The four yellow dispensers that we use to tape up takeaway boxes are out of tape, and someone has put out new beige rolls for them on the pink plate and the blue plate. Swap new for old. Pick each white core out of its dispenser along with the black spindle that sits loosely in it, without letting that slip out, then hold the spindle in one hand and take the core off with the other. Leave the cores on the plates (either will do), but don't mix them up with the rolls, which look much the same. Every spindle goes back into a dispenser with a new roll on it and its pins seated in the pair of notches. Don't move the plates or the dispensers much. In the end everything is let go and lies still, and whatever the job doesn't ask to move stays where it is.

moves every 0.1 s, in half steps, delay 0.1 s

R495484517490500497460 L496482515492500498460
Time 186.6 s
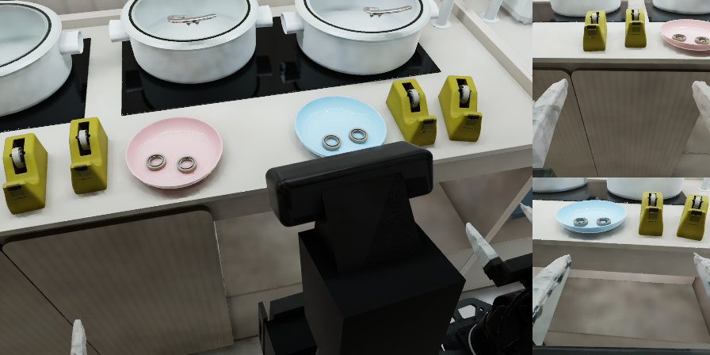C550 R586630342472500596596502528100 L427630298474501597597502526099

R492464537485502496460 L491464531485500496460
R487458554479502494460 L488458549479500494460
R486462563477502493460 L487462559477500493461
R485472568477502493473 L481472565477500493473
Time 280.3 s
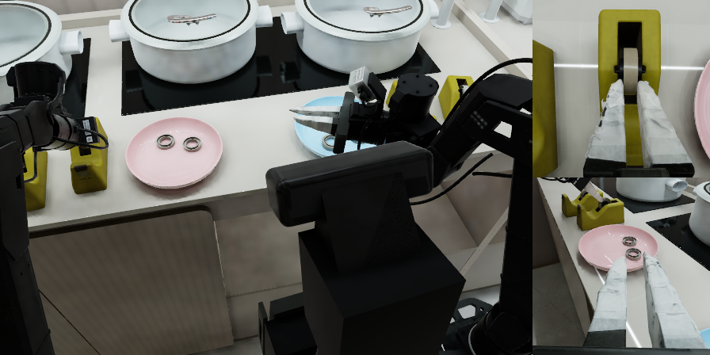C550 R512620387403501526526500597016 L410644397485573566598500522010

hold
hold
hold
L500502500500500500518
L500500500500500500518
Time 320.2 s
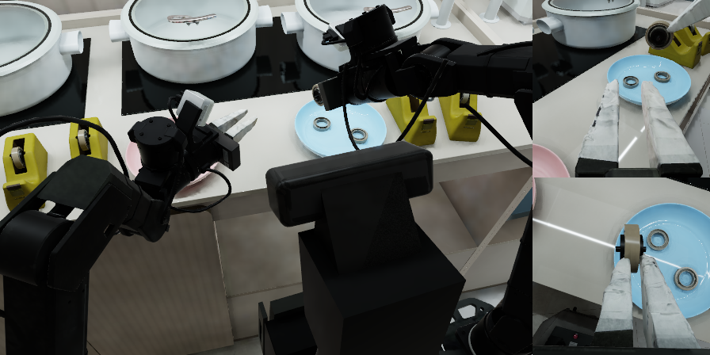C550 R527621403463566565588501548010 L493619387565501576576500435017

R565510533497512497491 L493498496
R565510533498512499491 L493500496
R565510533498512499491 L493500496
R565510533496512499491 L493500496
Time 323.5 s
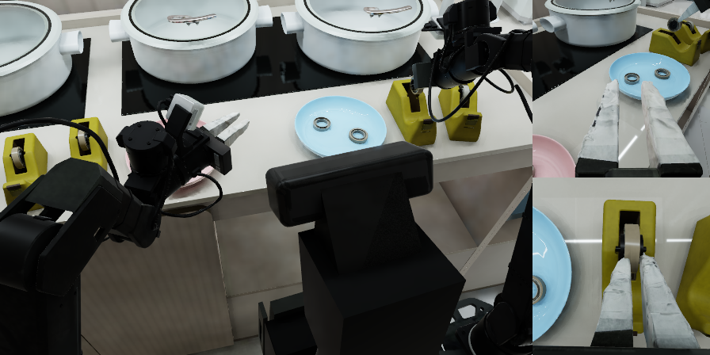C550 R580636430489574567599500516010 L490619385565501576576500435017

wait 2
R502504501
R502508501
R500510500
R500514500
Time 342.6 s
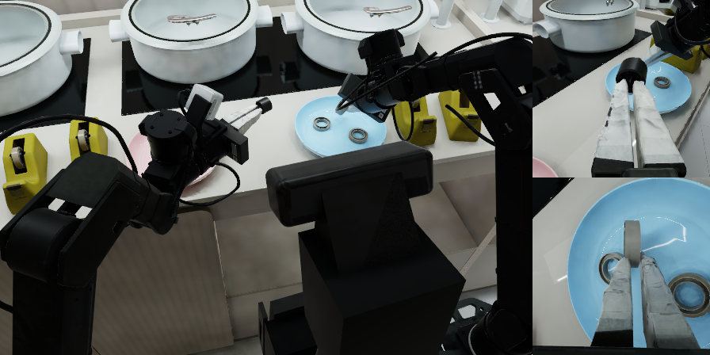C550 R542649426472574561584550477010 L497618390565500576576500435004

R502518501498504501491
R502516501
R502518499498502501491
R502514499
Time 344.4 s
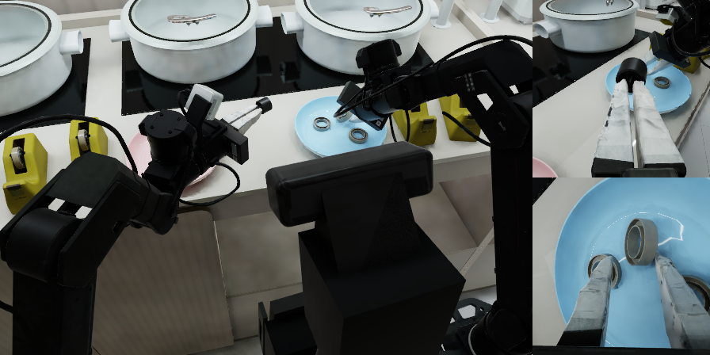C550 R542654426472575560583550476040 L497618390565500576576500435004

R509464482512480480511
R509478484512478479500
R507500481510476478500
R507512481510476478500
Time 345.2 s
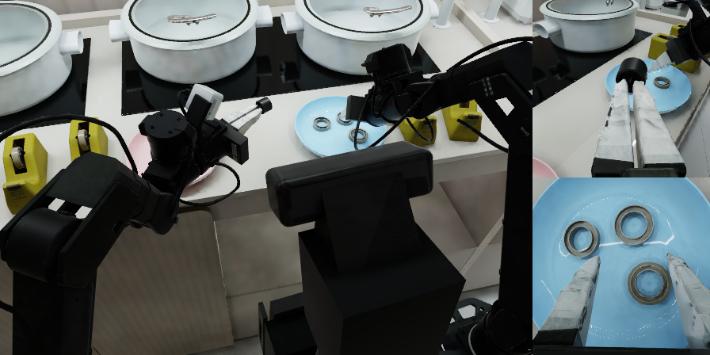C550 R546651420475573563597523512055 L497618390565500576576500435004

R505506489506486487500
R505504491505490489500
R505504491508484486500
R503506488508484486500
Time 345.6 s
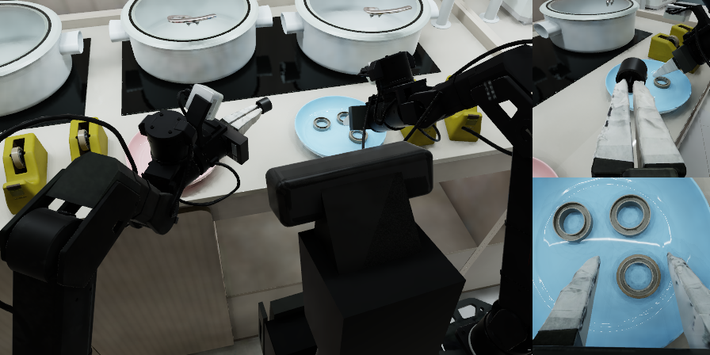C550 R548653418475572564596512524055 L497618390565500576576500435004

R505506489508486486500
R505506489509484484500
R502502492505490491500
hold
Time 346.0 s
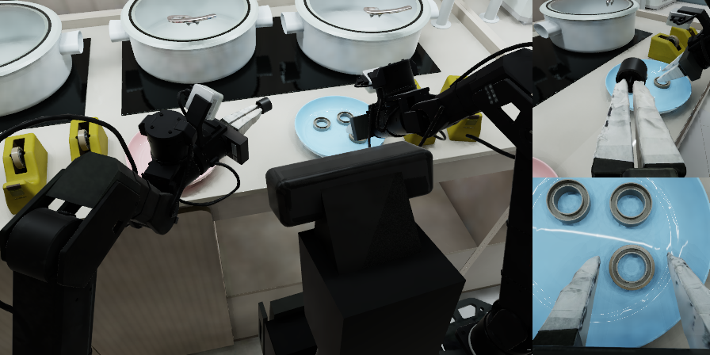C550 R549655416475571565594500535055 L497618390565500576576500435004

hold
hold
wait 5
R502510501500506500500
R504520501500510500500
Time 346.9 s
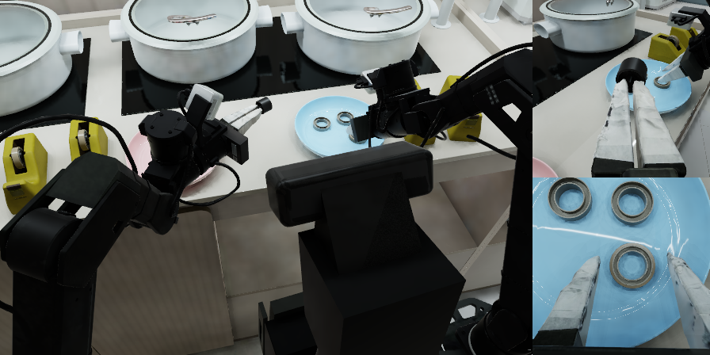C550 R549654416476571566594500535055 L497618390565500576576500435004

R502520499498508499500
R502524499496506499500
R502520501
R501520498498504499500
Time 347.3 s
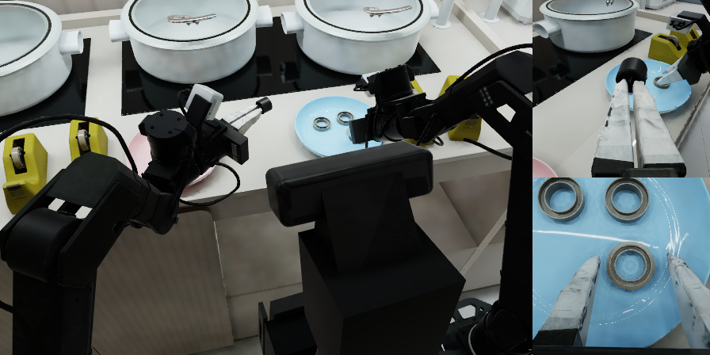C550 R549656416479571567595500530055 L497618390565500576576500435004

R501522498
R501522498
R502522499
R502516499
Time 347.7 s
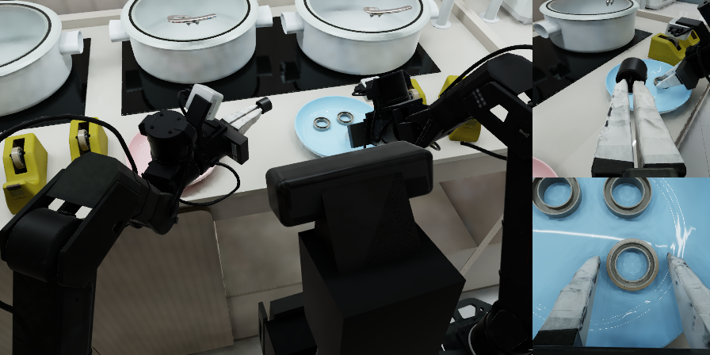C550 R549659416480571568596500529055 L497618390565500576576500435004

R502510501
R502506501
R502504501
R502506501
R502506501
R502504501
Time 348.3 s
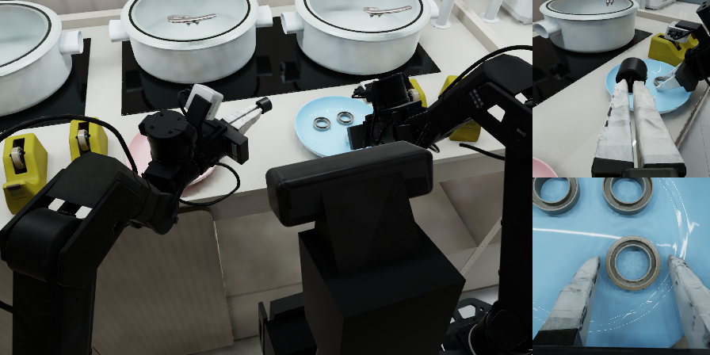C550 R549660416480571567596500529055 L497618390565500576576500435004

R500504500
hold
R500502500500500500460
R502502501500500500460
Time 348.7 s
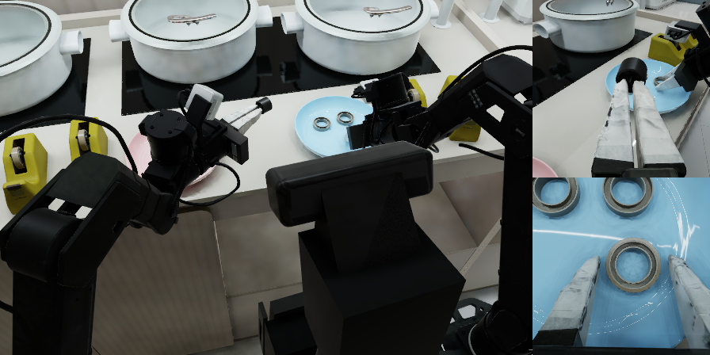C550 R549661416480571568596500529042 L497618390565500576576500435004

R500500500500500500460
R501500498500500500461
R500500500500500500461
R500500500500500500461
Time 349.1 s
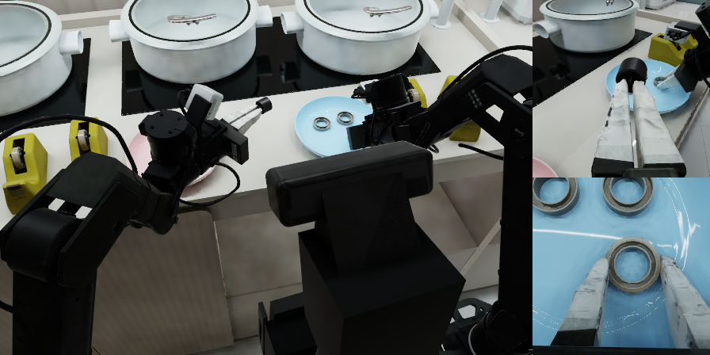C550 R549661416480571568596500529040 L497618390565500576576500435004

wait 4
R502472501499500504490
R501444502497500510490
R501424502496500520490
R500410508499500527490
R495416505496500530490
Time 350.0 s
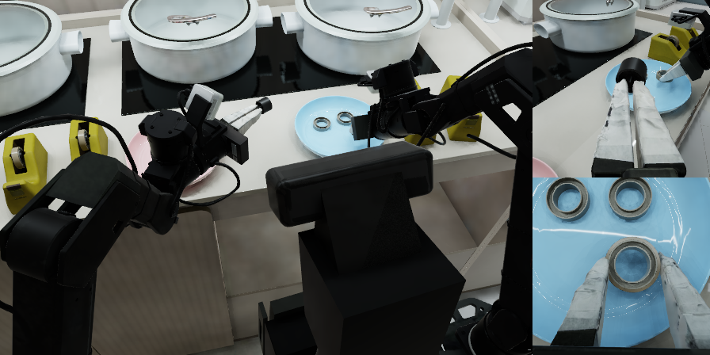C550 R549653415473572564595510529040 L497618390565500576576500435004

R489422501493500533490
R476438495492498535490
R467450491492498537490
R459464484490498537490
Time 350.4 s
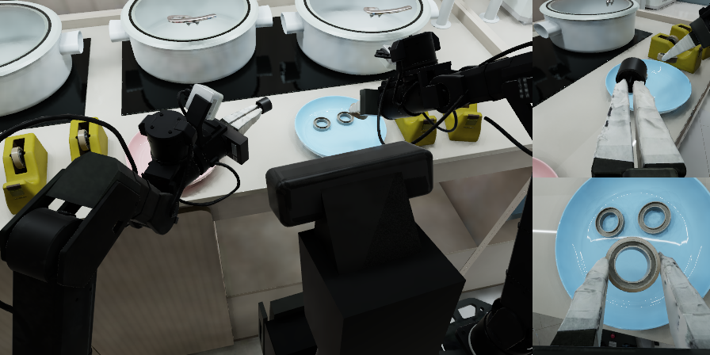C550 R545641414456568558590534528040 L497618390565500576576500435004

R455470483490498537490
R455470483490496537490
R455470483492496535490
R459470484492496535490
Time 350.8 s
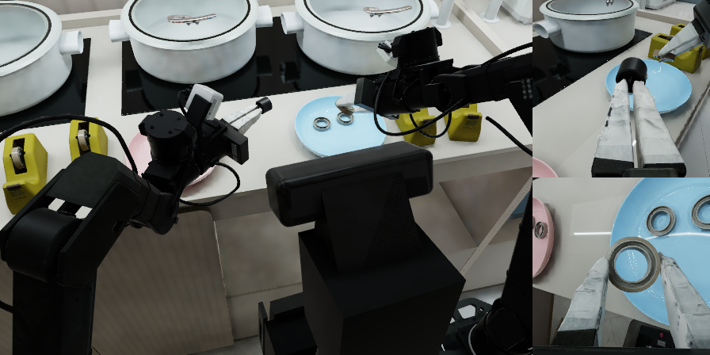C550 R536635411439560552577559523040 L497618390565500576576500435004

R457470482490496537490
R457474482490496537490
R457476482490496535490
R457478482490496535490
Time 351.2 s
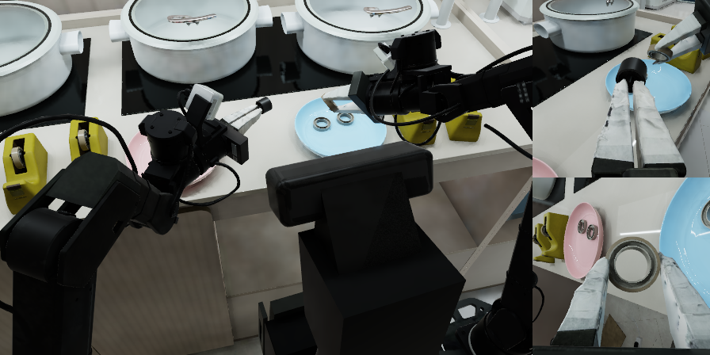C550 R527629407423544545556581517040 L497618390565500576576500435004

R457476482490496535490
R455480481490496535490
R456478479490496537490
R456478479490496537490
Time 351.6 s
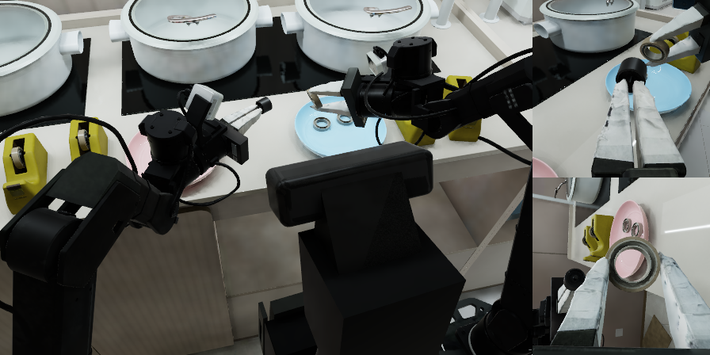C550 R520625405414528542536593511040 L497618390565500576576500435004

R456478479490496535490
R457482477491496531490
R460486478493496525490
R466492482495498517490
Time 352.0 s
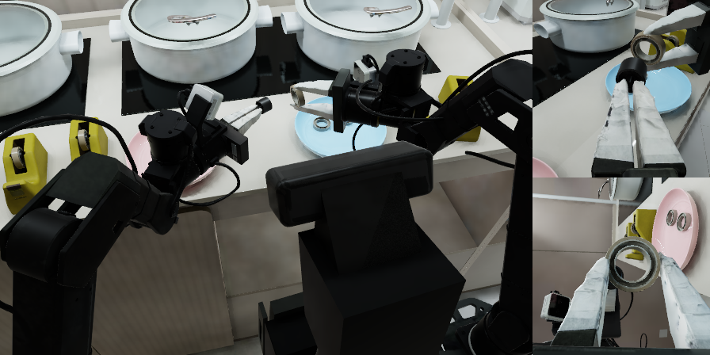C550 R512620401409511539513599503040 L497618390565500576576500435004

R477494487499500512490
R483496487500498508490
R485498487500498506490
R485498487498500506490
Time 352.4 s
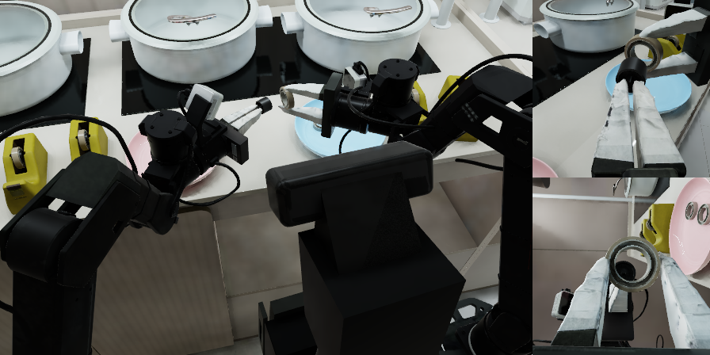C550 R507620399408504538505600501040 L497618390565500576576500435004

R485498487
R487498488501498504490
R486498490500498506490
R490500493
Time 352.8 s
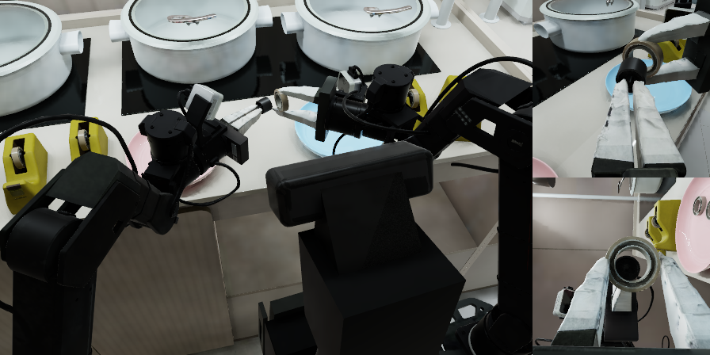C550 R505619397408501538501600499040 L497618390565500576576500435004

R493500494
R497496497
R499496498
R499496498
R499496498
R501496498
hold
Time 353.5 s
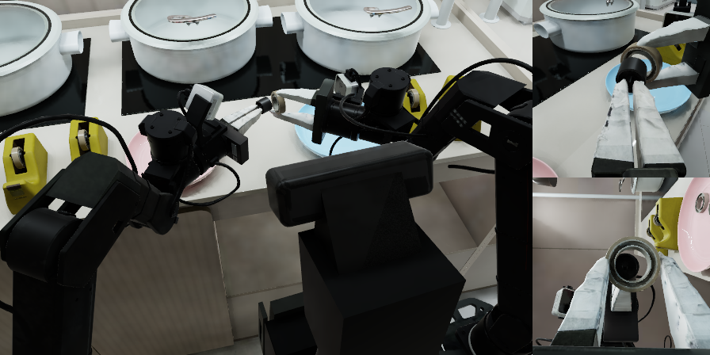C550 R504620396407501538501600499040 L497618390565500576576500435004

hold
R497496497
R491492493
R488488490
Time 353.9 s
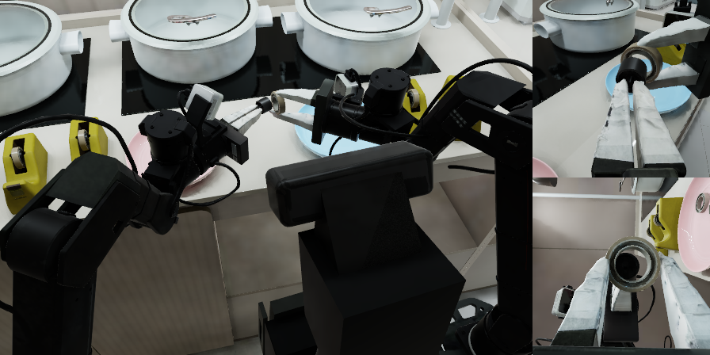C550 R504620396408501538501600499040 L497618390565500576576500435004

R493490494
R493494496
R489498495
R488498492
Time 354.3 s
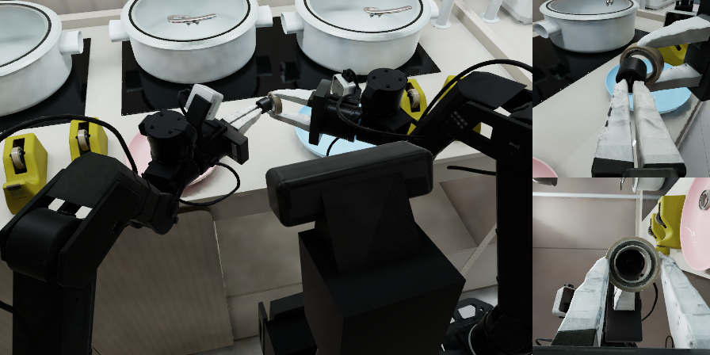C550 R502619394408501538500600499040 L497618390565500576576500435004

R488500499
R490502506
R492504506
R490502506
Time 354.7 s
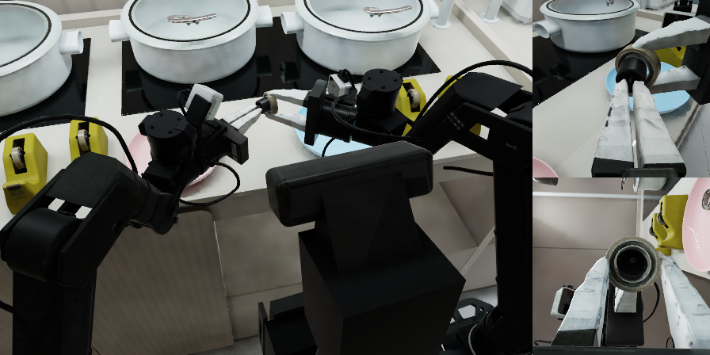C550 R500619394408500538500600500040 L497618390565500576576500435004

R490500507
R492500506500486500490
R495502505500470500490 L505500497
R498502506500464500490 L505500497
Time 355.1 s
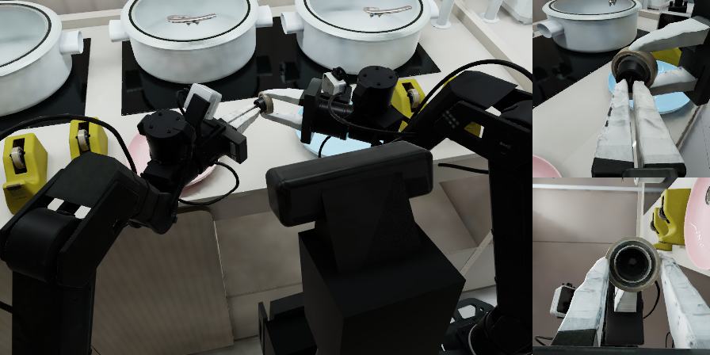C550 R498619394405500531500600500040 L496618390564500577577500436004

R498502506500468500490
R499500504500484500490
R500498500
R498496491
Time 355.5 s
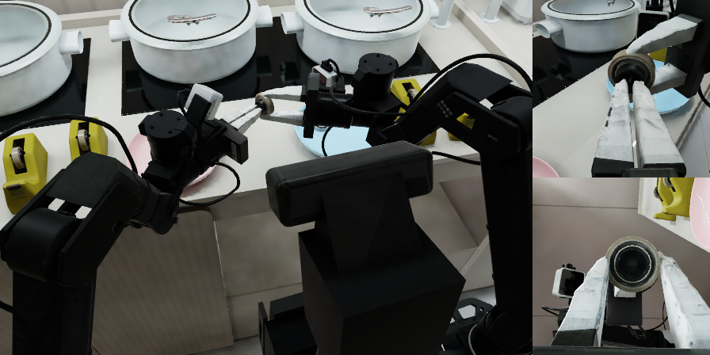C550 R498619393401500512500600500040 L496618390564500576576500436004

R498498491
R500496494
hold
hold
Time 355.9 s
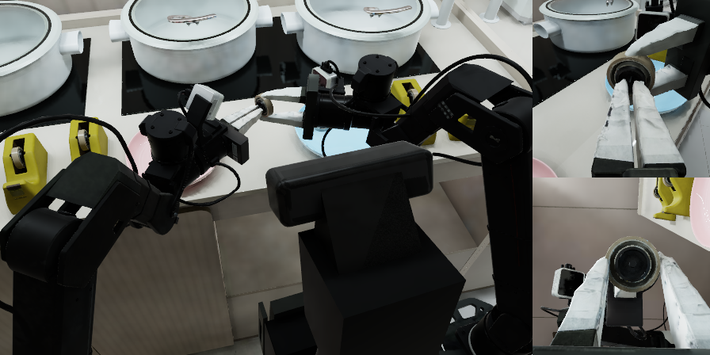C550 R497619393401500513500600499040 L497618390565500576576500435004

hold
R500498500502500501517
R500498500502500501517
R500498500500500500514
hold
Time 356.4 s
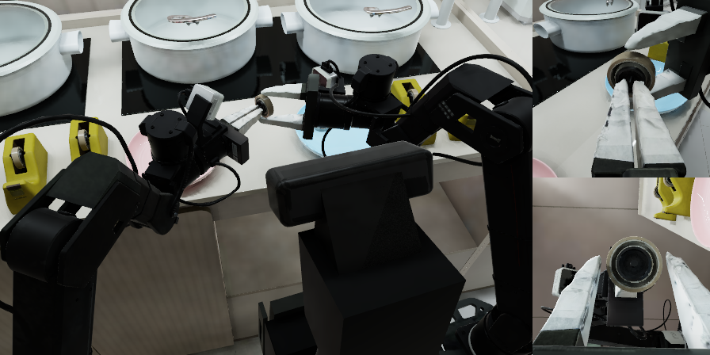C550 R497619392401500513500600500055 L497618390565500576576500435004

hold
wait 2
R505500497509500490500
R509500496518502480500
R514494496522502475500
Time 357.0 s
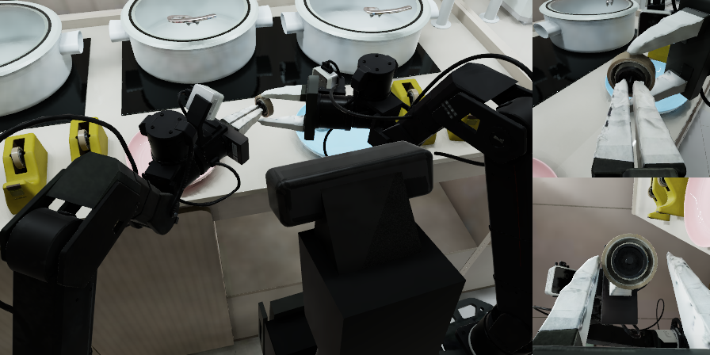C550 R498620392401505513505600504055 L497618390565500576576500435004

R516490494524502474500
R516490494522502473500
R514490494522502473500
R512486495523502471500
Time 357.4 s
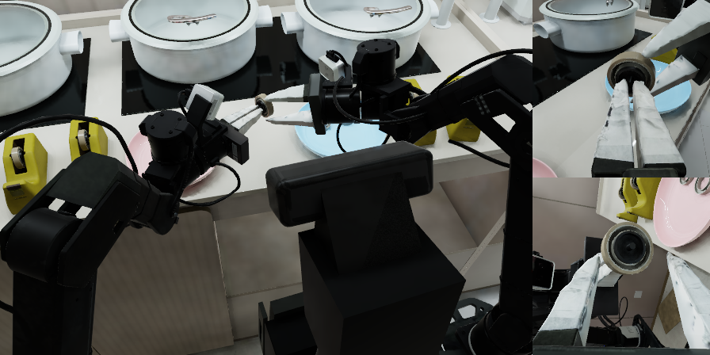C550 R502619391404523518527593523055 L497618390565500576576500435004

R510484493523502471500
R510482493524502474500
R510484493524502474500
R507486490522502473500
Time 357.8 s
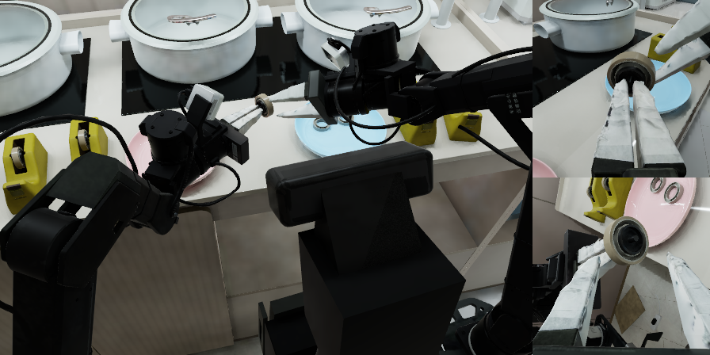C550 R504618390410537524544582536055 L497618390565500576576500435004

R505486489522500473500
R503484488524500474472
R501484490524502474472
R499484487524500474483
